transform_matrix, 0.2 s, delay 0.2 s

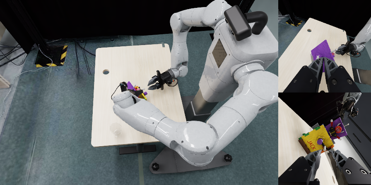R 316 -139 94, 88 47 0, 23 -43 87, 24. L 438 -20 235, -9 -66 -74, -95 -16 26, 0. Camera 428 470 1071, -4 -50 -86, -100 9 0
right matrix: -0.411 0.230 0.882 0.316 0.771 -0.429 0.471 -0.139 0.487 0.874 -0.001 0.094; gripper: 0.024
left matrix: 0.288 -0.953 -0.092 0.438 -0.731 -0.157 -0.664 -0.020 0.618 0.258 -0.742 0.235; gripper: 0.000

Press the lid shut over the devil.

right matrix: -0.408 0.231 0.883 0.316 0.772 -0.429 0.469 -0.141 0.488 0.873 -0.003 0.093
left matrix: 0.268 -0.961 -0.063 0.433 -0.744 -0.164 -0.647 -0.022 0.612 0.220 -0.760 0.233
